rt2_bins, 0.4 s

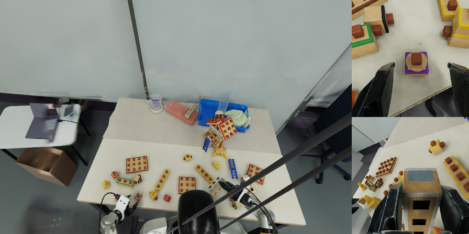R 224 -171 160, 69 68 -26, 38 -64 -67, 31. L 162 270 61, 74 -42 -53, -50 -87 -1, 48. Camera -103 78 1016, 66 -1 -75, 2 -100 3

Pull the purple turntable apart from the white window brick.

0 122 93 132 99 126 78 255 128 128 128 128 128 128 102
